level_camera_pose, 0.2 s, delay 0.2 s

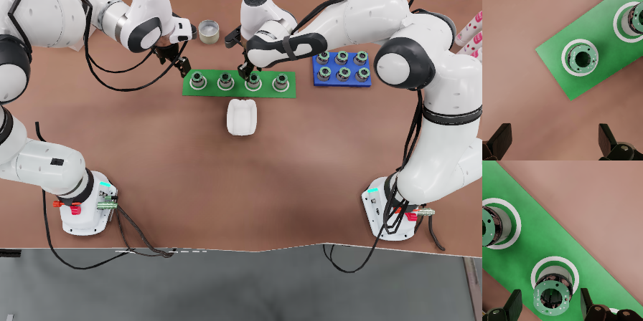R 59 1076 693, 1 100 -4, 70 2 71, 63. L -228 998 660, 0 100 0, 82 0 -58, 85. Camera 1142, 1 95 31, 100 -1 0
R515769423501600496570502571063 L443749415500600500582500442085

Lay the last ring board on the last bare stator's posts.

R516760422502600495570502571064
